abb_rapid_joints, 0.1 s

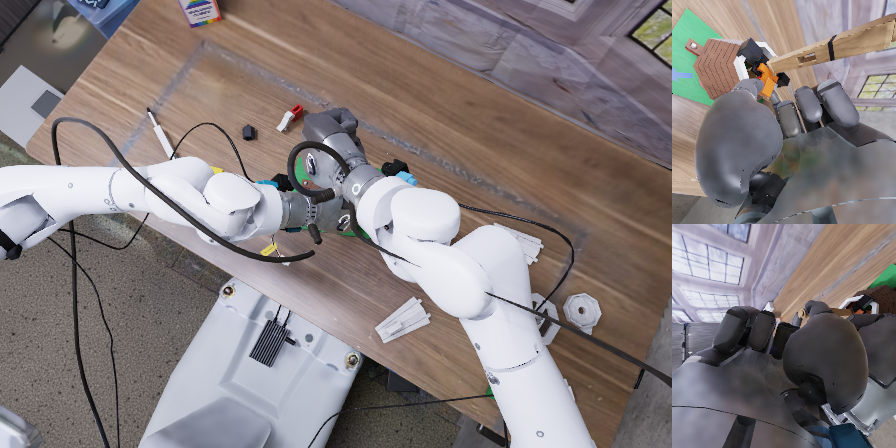R joints 14 -54 -59 -114 -70 48 10, 578 -10 326, 77 1 -64, -2 -100 -4, 12, tips -32 -156 233, -32 -175 235, -13 -152 139, 9 -147 136, 26 -157 126. L joints 9 37 59 -118 77 -34 -43, 540 -28 187, 66 25 -71, 36 -93 0, 13, tips -33 147 234, -33 169 234, -12 143 142, 9 141 144, 23 151 131. Camera 318 -134 956, 20 11 -97, 48 -88 0
T_ROB_R: MoveAbsJ [13.5,-53.7,-58.8,-113.9,-69.9,48.4,10.3], vmax, fine, tool0;
T_ROB_R: g_MoveTo 11.5;
T_ROB_R: Set_thumb [-32.0,-155.8,233.5];
T_ROB_R: Set_index [-31.6,-174.6,235.1];
T_ROB_R: Set_middle [-13.5,-151.8,139.1];
T_ROB_R: Set_ring [8.7,-147.2,136.1];
T_ROB_R: Set_little [26.3,-157.0,125.7];
T_ROB_L: MoveAbsJ [8.8,37.3,58.9,-117.5,76.9,-34.5,-43.1], vmax, fine, tool0;
T_ROB_L: g_MoveTo 13.1;
T_ROB_L: Set_thumb [-32.6,147.4,234.2];
T_ROB_L: Set_index [-32.7,168.6,234.3];
T_ROB_L: Set_middle [-11.8,143.5,142.3];
T_ROB_L: Set_ring [9.2,141.4,143.8];
T_ROB_L: Set_little [23.3,151.0,131.4];

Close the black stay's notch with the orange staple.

T_ROB_R: g_MoveTo 0.0;
T_ROB_R: Set_thumb [-32.1,-155.6,233.6];
T_ROB_R: Set_index [-31.5,-174.2,234.9];
T_ROB_L: MoveAbsJ [9.2,37.3,59.2,-117.2,77.6,-34.3,-42.5], vmax, fine, tool0;
T_ROB_L: g_MoveTo 0.0;
